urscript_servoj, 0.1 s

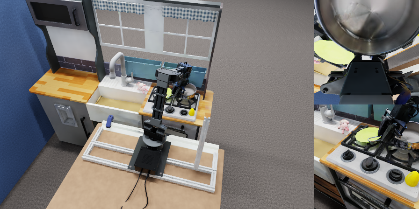R joints -11 22 2 13 89 26, 311 -28 72, -31 29 -91, -68 -74 -1, 21. Camera -605 -182 895, 69 19 -70, 27 -96 0
servoj([-0.1940, 0.3853, 0.0426, 0.2351, 1.5459, 0.4578])
rq_move(158)

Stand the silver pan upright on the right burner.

servoj([-0.1960, 0.4365, 0.0569, 0.2345, 1.4853, 0.4351])
rq_move(255)
